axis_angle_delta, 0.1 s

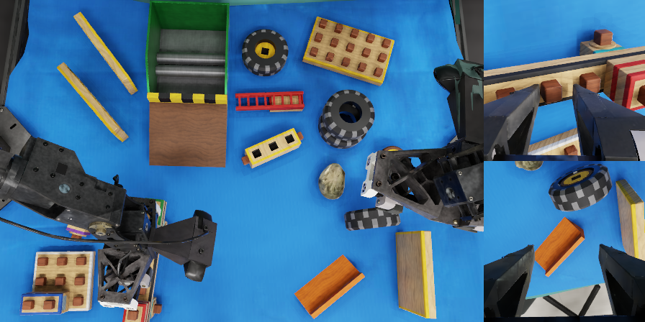R -80 -201 220, -1 -1 -100, -24 -97 1, 46. L -175 153 64, -38 -1 -92, -92 9 38, 23. Camera -134 11 681, 21 -2 -98, 1 -100 2

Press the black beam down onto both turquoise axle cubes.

right position: 0.0 0.0 0.0; gripper: 4.6
left position: 0.9 0.1 2.6; rotation: 0.29 -0.86 -0.42 1.1; gripper: 2.4
